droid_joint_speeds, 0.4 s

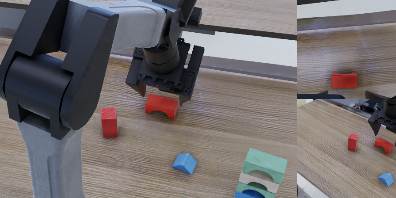R joints -15 99 65 -31 -4 -8, 351 -88 65, 43 -4 -90, -10 -99 0, 73. Camera -249 -186 764, 64 13 -76, 20 -98 0

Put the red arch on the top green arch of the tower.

[0.00, 0.00, 0.00, 0.00, 0.00, 0.00, 0.01]
